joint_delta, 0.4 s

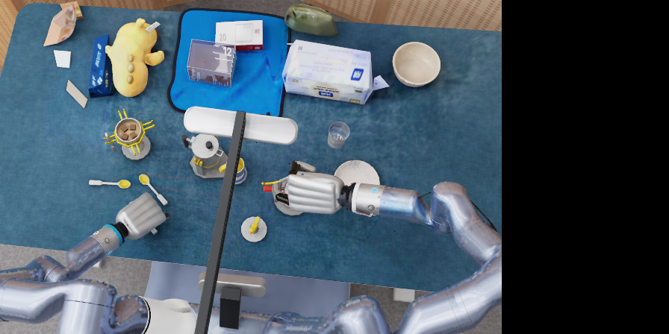R joints 34 -42 38 -107 23 -49 182, 318 -116 273, 36 7 -93, -21 98 0, 100, tips -21 69 138, -27 161 137, -27 82 75, -44 82 67, -61 88 57. L joints -2 -77 -19 -101 110 30 44, 249 235 7, -26 -29 -92, 74 -67 0, 12, tips 28 97 107, 58 116 132, 54 83 87, 90 89 99, 80 91 59. Camera -82 -48 1505, 32 3 -95, 11 -99 0

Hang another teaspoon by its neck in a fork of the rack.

R500500500500500500500504t500501500i500499500 L536525446424439451623488t500500500m500500500
